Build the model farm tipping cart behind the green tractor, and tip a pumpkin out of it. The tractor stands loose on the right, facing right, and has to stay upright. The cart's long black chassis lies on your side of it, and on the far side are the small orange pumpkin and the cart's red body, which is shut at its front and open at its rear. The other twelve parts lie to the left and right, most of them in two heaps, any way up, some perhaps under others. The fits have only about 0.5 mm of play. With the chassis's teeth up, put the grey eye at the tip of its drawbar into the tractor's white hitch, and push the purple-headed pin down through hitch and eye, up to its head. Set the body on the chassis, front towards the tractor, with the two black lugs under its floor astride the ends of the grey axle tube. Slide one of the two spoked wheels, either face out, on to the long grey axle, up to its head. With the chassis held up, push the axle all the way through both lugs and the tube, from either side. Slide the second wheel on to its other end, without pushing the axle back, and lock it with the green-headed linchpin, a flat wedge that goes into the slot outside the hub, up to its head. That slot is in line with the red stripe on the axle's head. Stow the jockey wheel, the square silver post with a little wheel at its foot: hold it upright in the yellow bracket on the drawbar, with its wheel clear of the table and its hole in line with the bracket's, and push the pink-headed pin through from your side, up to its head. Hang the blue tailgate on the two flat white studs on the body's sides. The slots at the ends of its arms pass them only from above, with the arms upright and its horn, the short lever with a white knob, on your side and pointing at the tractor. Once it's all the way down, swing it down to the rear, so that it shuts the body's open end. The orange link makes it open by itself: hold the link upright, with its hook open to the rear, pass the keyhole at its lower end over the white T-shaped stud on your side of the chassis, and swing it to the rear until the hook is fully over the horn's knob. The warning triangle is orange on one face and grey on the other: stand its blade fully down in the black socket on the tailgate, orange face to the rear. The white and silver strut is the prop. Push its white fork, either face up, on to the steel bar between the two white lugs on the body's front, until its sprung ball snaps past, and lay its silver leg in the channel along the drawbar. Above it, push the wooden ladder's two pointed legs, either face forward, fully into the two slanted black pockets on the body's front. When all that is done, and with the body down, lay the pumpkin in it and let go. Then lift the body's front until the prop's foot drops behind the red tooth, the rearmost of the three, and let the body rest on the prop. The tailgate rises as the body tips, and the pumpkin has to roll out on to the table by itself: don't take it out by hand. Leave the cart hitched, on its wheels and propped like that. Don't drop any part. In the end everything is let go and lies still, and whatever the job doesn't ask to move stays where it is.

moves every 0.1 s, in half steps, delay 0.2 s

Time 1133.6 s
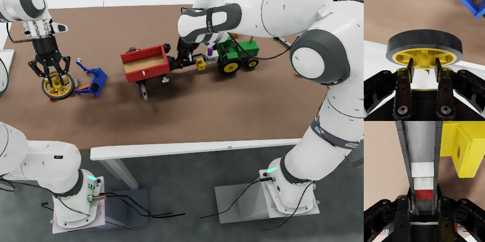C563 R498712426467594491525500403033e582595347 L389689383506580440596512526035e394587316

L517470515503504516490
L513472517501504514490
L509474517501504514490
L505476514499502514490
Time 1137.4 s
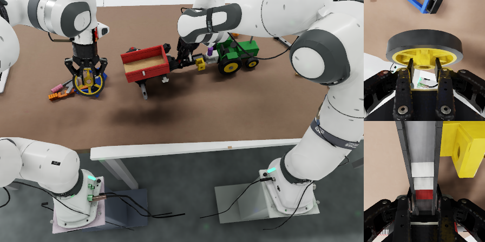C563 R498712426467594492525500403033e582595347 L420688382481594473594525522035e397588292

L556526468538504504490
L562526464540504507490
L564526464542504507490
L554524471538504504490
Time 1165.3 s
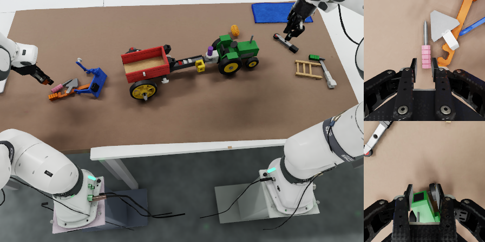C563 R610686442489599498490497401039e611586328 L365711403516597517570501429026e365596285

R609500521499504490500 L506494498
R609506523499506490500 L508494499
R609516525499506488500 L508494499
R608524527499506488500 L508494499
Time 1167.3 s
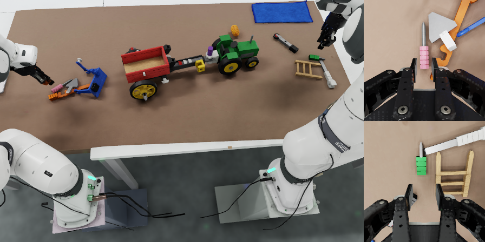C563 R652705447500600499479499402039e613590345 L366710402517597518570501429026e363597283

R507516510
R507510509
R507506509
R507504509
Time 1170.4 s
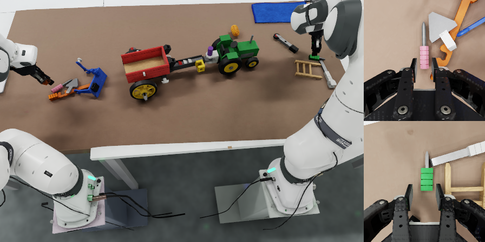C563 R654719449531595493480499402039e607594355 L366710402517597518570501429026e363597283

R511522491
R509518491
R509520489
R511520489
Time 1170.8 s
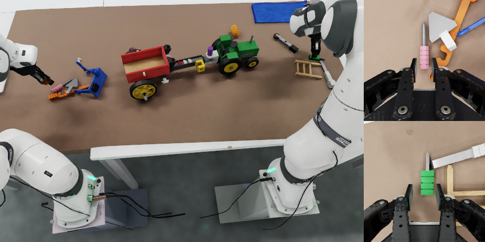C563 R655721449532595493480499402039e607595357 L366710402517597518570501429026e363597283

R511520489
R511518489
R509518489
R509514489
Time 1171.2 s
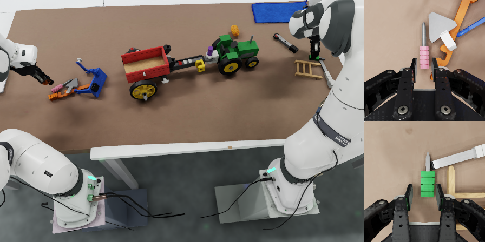C563 R655723449532594493480499402039e607596358 L366710402517597518570501429026e363597283

R507510488
R507508490
R507506490
R507506490
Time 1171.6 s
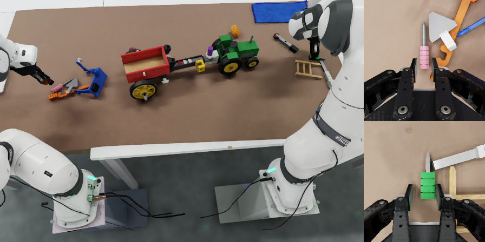C563 R655724449532594493480499402039e606597359 L366710402517597518570501429026e363597283

R507506490
R507506490
R507502492
R504500494
hold
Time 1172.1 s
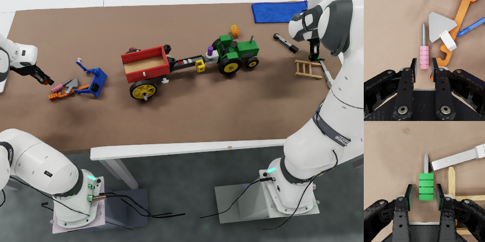C563 R656725448533594493479500402039e607597359 L366710402517597518570501429026e363597283

hold
R496496500
R496496500
R496496500
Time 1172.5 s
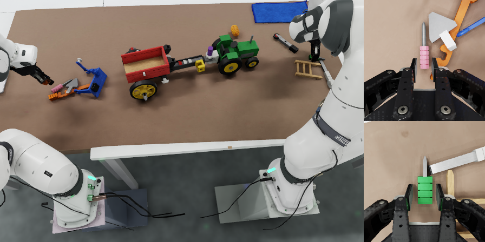C563 R657726448534594493479500402039e607597359 L366710402517597518570501429026e363597283

R496496500
R498496500
R498496500
R500496500
R500496500
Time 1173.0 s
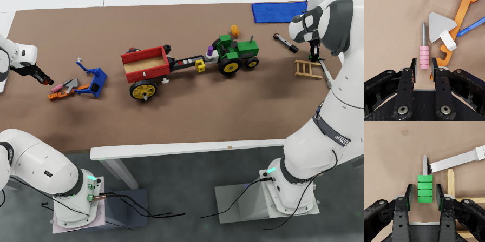C563 R656726448534594493479500402039e607597359 L366710402517597518570501429026e363597283

R500496498
hold
hold
hold
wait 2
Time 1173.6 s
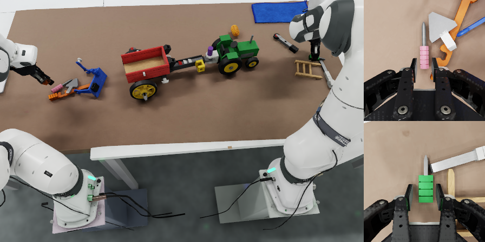C563 R656725448534594493479500402039e607596359 L366710402517597518570501429026e363597283

R498500498500500500460
R498500498500500500460
R498500498500500500462
R498500500500500500477
R500500500500500500477
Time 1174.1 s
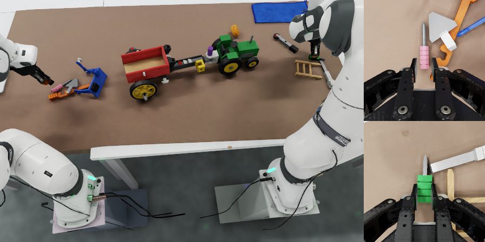C563 R656725448534594493479500402023e607596358 L366710402517597518570501429026e363597283

R500500500500500500477
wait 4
R500490500
R500482500
R500460500
R498440498
R494412498498492504490
R490394499495486508490
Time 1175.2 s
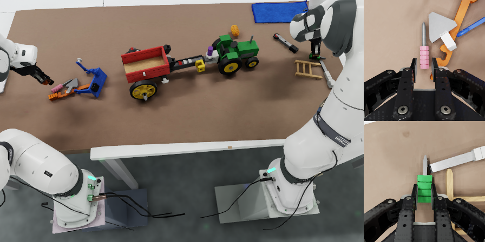C563 R656723448534594493479501402022e607595357 L366710402517597518570501429026e363597283

R480374501493472514490
R474362502491462517490
R468356504491456521490
R462356504490454525490
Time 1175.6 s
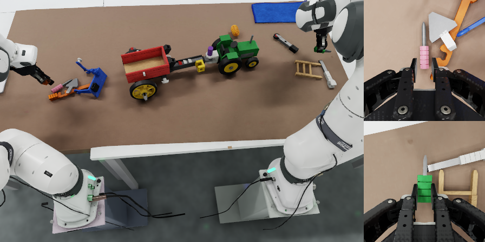C563 R655706447531595494489498401022e610591346 L366710402517597518570501429026e363597283

R458358505490452525490
R457360507492452528490
R457362509492450528490
R457364511494450528490
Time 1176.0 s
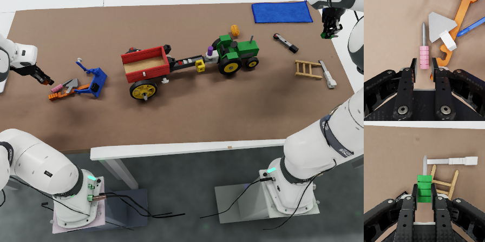C563 R651687446524597496509494401022e612587336 L366710402517597518570501429026e363597283

R457364511496450526490
R455364513496448526490
R451366513498448526490
R449368515498446526490
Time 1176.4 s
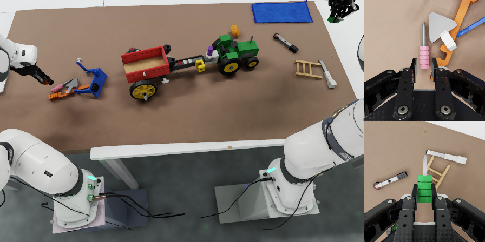C563 R647663445513599498536494407022e613586330 L366710402517597518570501429026e363597283

R439390516501446522490
R431412518501444518490
R415448517499442514490
R403476514497442510490
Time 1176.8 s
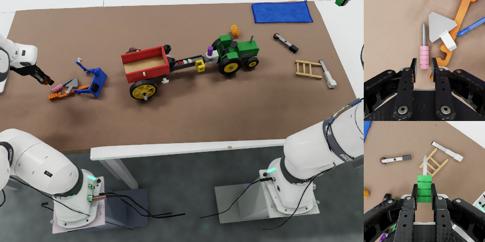C563 R642647444505600500556497417022e614586328 L366710402517597518570501429026e363597283

R395492511497440508490
R391498509497440508490
R392500503497440508490
R394502499499440508490
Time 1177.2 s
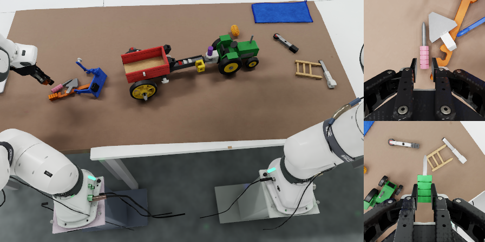C563 R631642445503600500576498435022e613586327 L366710402517597518570501429026e363597283

R396504495499440508490
R396506493497440508490
R396506493497440508490
R396506493497438508490
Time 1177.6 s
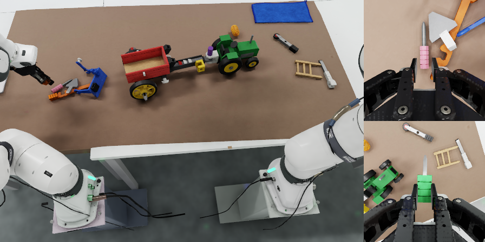C563 R618641445503600500591497459022e612586326 L366710402517597518570501429026e363597283

R402506494497442508490
R410506492497448508490
R422506493497456508490
R442506494497468508490
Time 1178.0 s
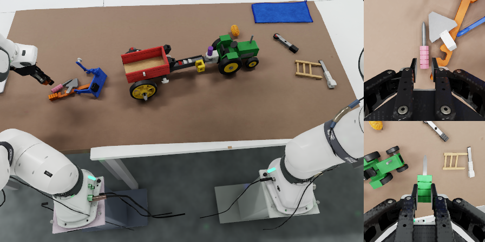C563 R606641444503600500599497485022e611585326 L366710402517597518570501429026e363597283

R450506495497474508490
R454506497497476508490
R454506497497476508490
R454506497497478508490
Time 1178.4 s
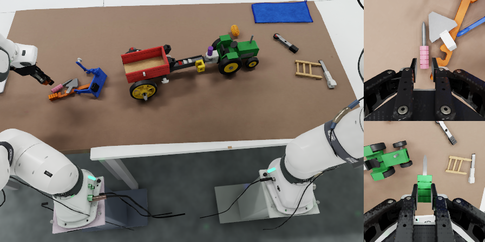C563 R599641444503600500600497501022e610585325 L366710402517597518570501429026e363597283

R454506497497478508490
R456506497497480508490
R456508497497480508490
R460508497497482508490
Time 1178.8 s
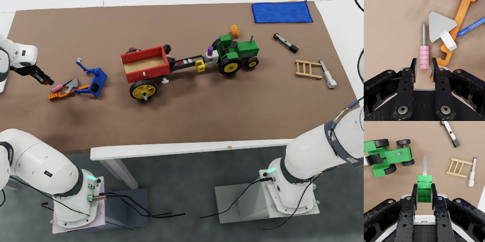C563 R596641443504600501600496508022e610585325 L366710402517597518570501429026e363597283

R466508498497486508490
R472508498497490508490
R476506498497492508490
R476506498497492508490
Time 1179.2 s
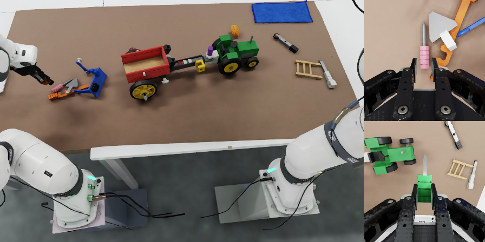C563 R594641443504600501599496512022e610585325 L366710402517597518570501429026e363597283

R476506498497492508490
R478506499497494508490
R486506501498496506490
R494504504
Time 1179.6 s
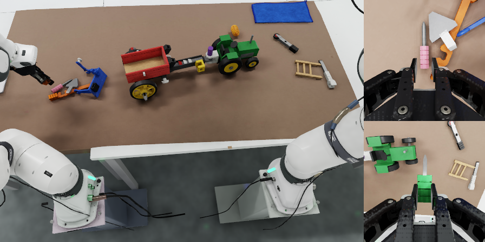C563 R592642443502600500599498515022e610585325 L366710402517597518570501429026e363597283

R500502504
R502502504
R502502504
R500502504
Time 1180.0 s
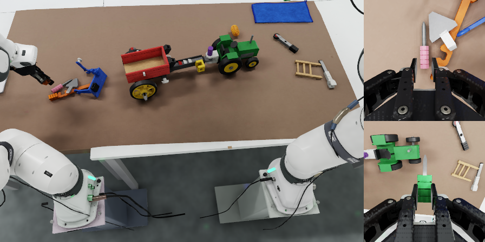C563 R591642443500600499599500516022e610585325 L366710402517597518570501429026e363597283

R500500504
R498500504
R500500504
R500500504
R500500504
R500500504
R474500502500484500490
R448500501500468500490
R426498499502454500490
R416498499502450500490
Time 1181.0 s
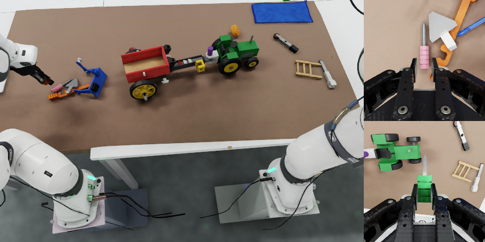C563 R589642442499600499598501522022e609585326 L366710402517597518570501429026e363597283

R412496500502448498490
R414494502502446498490
R416494505502446498490
R415494507502446500490
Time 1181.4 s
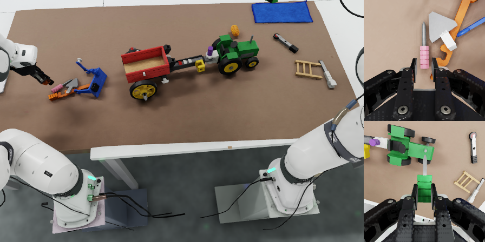C563 R576643441500600499588501547022e608586327 L366710402517597518570501429026e363597283

R415494507502446500490
R415494507502446500490
R415494507502446500490
R416492505502446500490
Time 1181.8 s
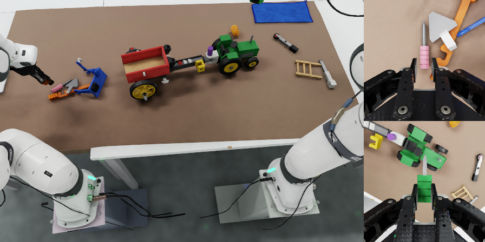C563 R565643440500600499574501567022e605586329 L366710402517597518570501429026e363597283

R414492504502446500490
R414492504502446498490
R416494505502446498490
R418494505502448498490
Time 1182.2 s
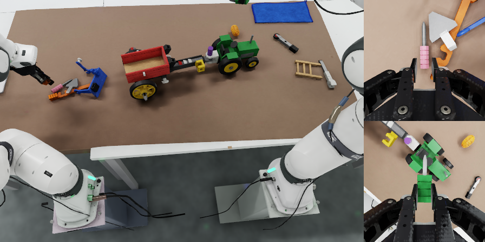C563 R552643439500600499553501585022e602586331 L366710402517597518570501429026e363597283

R428496505509454493490
R437496506517460489490
R455496509529468482490
R471496510538474476490
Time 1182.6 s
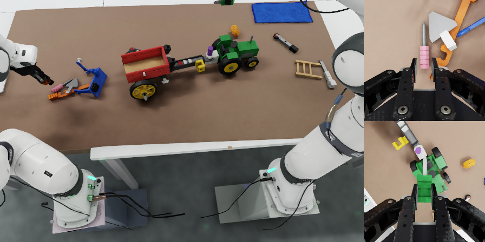C563 R540643439500600501529499596022e598587334 L366710402517597518570501429026e363597283

R482500505544476473490
R488504497546480473490
R493502490546482473490
R495498484546484473490
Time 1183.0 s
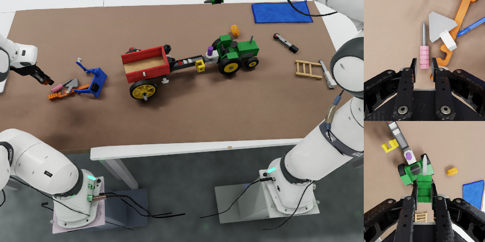C563 R532644442511597520512479597022e597587332 L366710402517597518570501429026e363597283

R497496484548484471490
R497496486548484471490
R495496486548484471490
R493496488546484471490
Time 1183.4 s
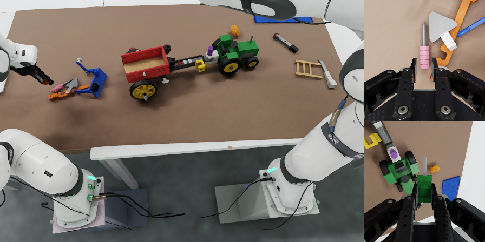C563 R529645442522589541499458591022e597586328 L366710402517597518570501429026e363597283

R493496488546484471490
R493494490544486469490
R495508490538488474490
R497518490531490480490
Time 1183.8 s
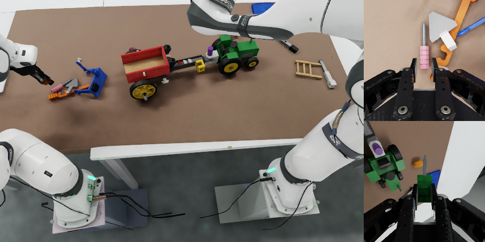C563 R526646442530576557486444582022e597586326 L366710402517597518570501429026e363597283

R500514494523492487490
R502516498516494493490
R502514500514496497490
R502512502512498499490
